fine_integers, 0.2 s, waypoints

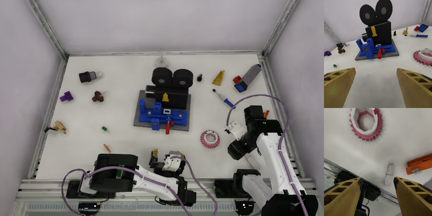R 141 -304 101, 8 3 -100, 59 -81 2, 61. L 124 -7 106, 97 0 -23, -6 -97 -23, 83. Camera -159 -4 966, 49 2 -87, 0 -100 -2
14096,-30407,10053,-29805,-9672,-1384,6149,12356,-722,10589,-23338,2846,-18497,8340

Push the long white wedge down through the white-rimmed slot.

13178,-32274,8700,-29474,-10394,-981,6206,12361,-705,10592,-23333,2850,-18496,8266
